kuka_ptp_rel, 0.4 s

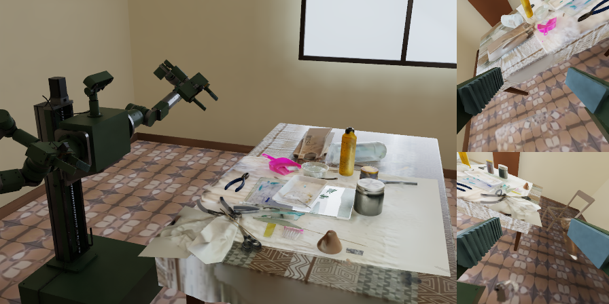R joints 141 17 -60 -137 111 86 35, 341 -466 221, 93 2 -38, 14 -95 28, 86. L joints -77 13 9 -140 -107 96 -33, 417 471 228, 77 -1 -63, -33 -86 -38, 86. Torso joints 419. Base. Head 0 40. Camera 1287 -1635 799, -32 88 -34, 94 34 0

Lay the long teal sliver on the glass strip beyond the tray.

SET_base({forward 14.8, left 4.7, turn_left 0.02})
